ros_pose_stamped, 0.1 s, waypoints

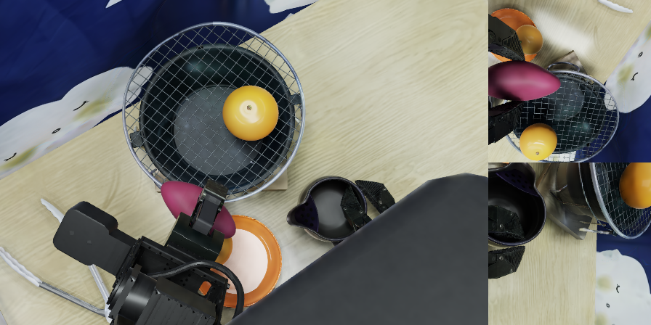R 153 -184 97, 73 -13 -67, -10 -99 7, 10. L 239 34 231, 34 -27 -90, 41 -82 40, 55. Camera 159 16 1007, 13 -8 -99, -53 -85 0
right_pose: {position: {x: 0.1531, y: -0.1845, z: 0.0968}, orientation: {x: 0.913, y: -0.032, z: 0.402, w: 0.055}}
right_gripper: {position: 0.0105}
left_pose: {position: {x: 0.2391, y: 0.0335, z: 0.2312}, orientation: {x: 0.945, y: 0.240, z: 0.134, w: 0.178}}
left_gripper: {position: 0.0546}

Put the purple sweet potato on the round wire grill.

right_pose: {position: {x: 0.1605, y: -0.1548, z: 0.0779}, orientation: {x: 0.912, y: -0.032, z: 0.405, w: 0.051}}
right_gripper: {position: 0.0000}
left_pose: {position: {x: 0.3177, y: -0.0024, z: 0.2306}, orientation: {x: 0.950, y: 0.205, z: 0.187, w: 0.146}}
left_gripper: {position: 0.0352}
